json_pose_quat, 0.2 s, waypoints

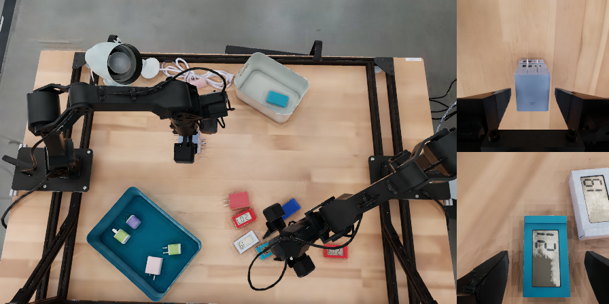R -206 -114 27, -27 50 -83, 87 49 1, 56. L 81 117 84, 0 0 -100, 100 -1 0, 61. Camera -229 -3 999, 28 1 -96, 2 -100 -1
{"right": {"position": [-0.206, -0.114, 0.027], "rotation": [0.253, -0.483, -0.824, -0.152], "gripper": 0.056}, "left": {"position": [0.081, 0.117, 0.084], "rotation": [0.002, 0.711, 0.703, 0.001], "gripper": 0.061}}

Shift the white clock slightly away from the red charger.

{"right": {"position": [-0.203, -0.095, 0.045], "rotation": [0.206, -0.480, -0.844, -0.123], "gripper": 0.071}, "left": {"position": [0.080, 0.117, 0.100], "rotation": [0.001, 0.712, 0.703, 0.001], "gripper": 0.066}}
